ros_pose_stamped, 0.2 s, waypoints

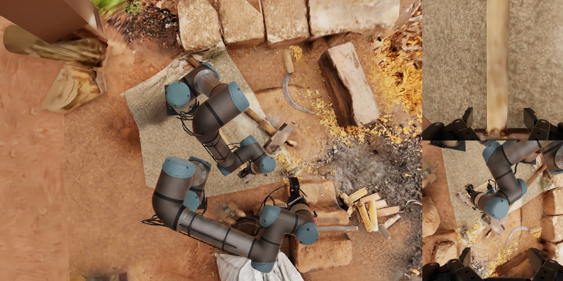R 445 -191 520, 5 39 -92, 2 92 39, 87. L 311 -143 49, -24 -12 -96, 83 50 -27, 78. Camera 137 36 2050, 0 -1 -100, 100 -8 0
right_pose: {position: {x: 0.4446, y: -0.1908, z: 0.5199}, orientation: {x: 0.014, y: 0.979, z: 0.200, w: 0.022}}
right_gripper: {position: 0.0870}
left_pose: {position: {x: 0.3106, y: -0.1430, z: 0.0494}, orientation: {x: -0.488, y: -0.862, z: 0.113, w: 0.074}}
left_gripper: {position: 0.0779}

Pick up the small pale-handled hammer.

right_pose: {position: {x: 0.4445, y: -0.1908, z: 0.5197}, orientation: {x: 0.014, y: 0.979, z: 0.200, w: 0.022}}
right_gripper: {position: 0.0876}
left_gripper: {position: 0.0365}
